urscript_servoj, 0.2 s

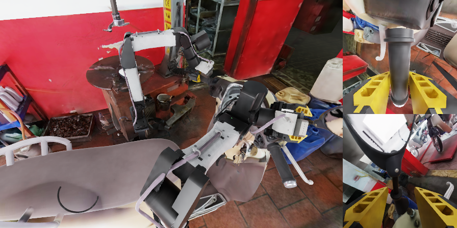R joints 30 85 70 12 62 51, 422 -237 366, 85 -53 -2, -36 -55 -75, 51. L joints -9 87 91 -67 2 59, 353 253 239, 44 -10 -89, -84 -40 -37, 32. Camera -31 -416 718, 22 68 -70, 95 -31 0
servoj([0.5149, 1.4791, 1.2266, 0.2132, 1.0761, 0.8827]) # right
rq_move(118) # right
servoj([-0.1491, 1.5208, 1.5841, -1.1663, 0.0415, 1.0249]) # left
rq_move(169) # left

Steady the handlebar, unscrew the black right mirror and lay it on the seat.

servoj([0.4834, 1.4952, 1.2779, 0.2076, 1.0370, 0.8908]) # right
rq_move(119) # right
servoj([-0.1393, 1.5387, 1.6191, -1.1673, 0.0504, 1.0609]) # left
rq_move(255) # left
